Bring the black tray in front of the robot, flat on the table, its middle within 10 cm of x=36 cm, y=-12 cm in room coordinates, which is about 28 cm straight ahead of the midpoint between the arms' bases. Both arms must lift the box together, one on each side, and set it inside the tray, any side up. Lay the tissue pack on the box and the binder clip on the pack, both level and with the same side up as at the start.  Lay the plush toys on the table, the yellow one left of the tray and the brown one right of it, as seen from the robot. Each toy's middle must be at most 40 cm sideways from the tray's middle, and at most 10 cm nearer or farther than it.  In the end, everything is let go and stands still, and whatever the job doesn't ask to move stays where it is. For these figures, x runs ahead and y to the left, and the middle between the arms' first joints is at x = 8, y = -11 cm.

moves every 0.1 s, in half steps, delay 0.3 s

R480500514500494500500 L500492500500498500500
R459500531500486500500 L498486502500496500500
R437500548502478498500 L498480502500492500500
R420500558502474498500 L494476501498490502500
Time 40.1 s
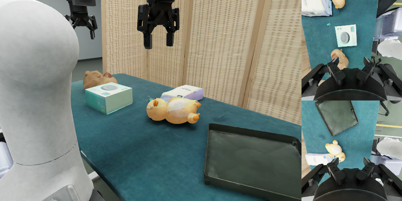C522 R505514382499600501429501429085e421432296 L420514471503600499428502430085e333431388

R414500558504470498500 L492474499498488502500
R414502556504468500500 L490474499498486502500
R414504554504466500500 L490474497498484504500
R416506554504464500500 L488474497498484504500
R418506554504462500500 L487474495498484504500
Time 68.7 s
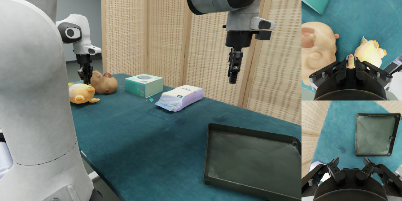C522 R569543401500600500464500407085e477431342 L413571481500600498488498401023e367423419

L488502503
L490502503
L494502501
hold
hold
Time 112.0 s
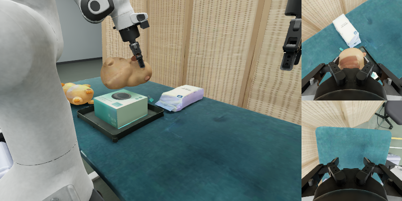C522 R582523356500600500429500430085e470426329 L490538442532594512518506402080e373424407

L570502431494478501490
L570500431494478501490
L570500431494478503490
L572502427492480503490
L572504423492480503490
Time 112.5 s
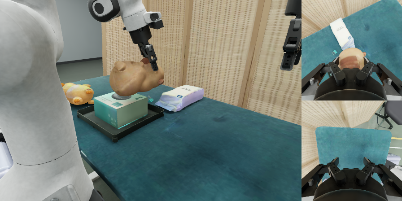C522 R582523356500600500429500430085e470426329 L502538428532593517530507405080e380426414

L572510425494480503490
L572516427496480504490
L570526431496482504490
L570536431496482504490
L567548438496482502490
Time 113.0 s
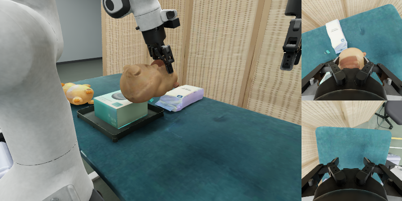C522 R582523356500600500429500430085e470426329 L513538414531593519542505409080e390430423

L564560442496482502490
L557572451496484504490
L551580458498484504490
L542588467498486504490
L535588476498486502490
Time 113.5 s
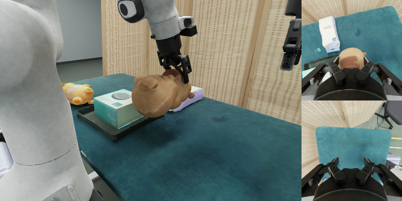C522 R582523356500600500429500430085e470426329 L523544401528593522551504414080e405438425

L528566485498490502490
L521556491500492502490
L520544496500492500490
L518538498500494500490
L516534496
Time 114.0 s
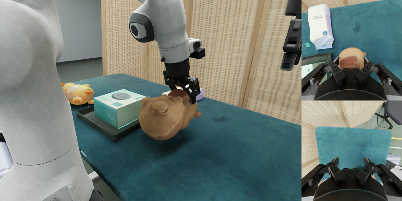C522 R582523356500600500429500430085e470426329 L528560395525594523558504418080e416447425

L514524496
L514522496
L513518494
L513518494
L511520495
